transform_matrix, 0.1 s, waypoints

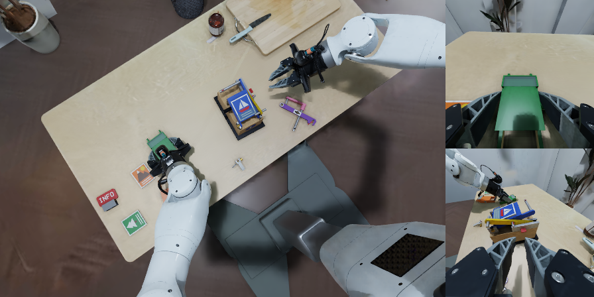R 507 -100 133, 23 77 -59, 96 -30 -1, 14. L 544 302 15, 76 9 -65, 12 -99 0, 66. Camera 304 207 903, 14 -9 -99, -52 -85 0
right matrix: 0.181 0.955 0.234 0.507 0.562 -0.295 0.773 -0.100 0.807 -0.009 -0.590 0.133; gripper: 0.014
left matrix: 0.645 0.116 0.755 0.544 0.079 -0.993 0.086 0.302 0.760 0.004 -0.650 0.015; gripper: 0.066

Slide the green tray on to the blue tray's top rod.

right matrix: 0.180 0.955 0.236 0.507 0.559 -0.296 0.774 -0.100 0.809 -0.007 -0.587 0.133
left matrix: 0.646 0.116 0.755 0.545 0.078 -0.993 0.086 0.299 0.760 0.003 -0.650 0.042; gripper: 0.025
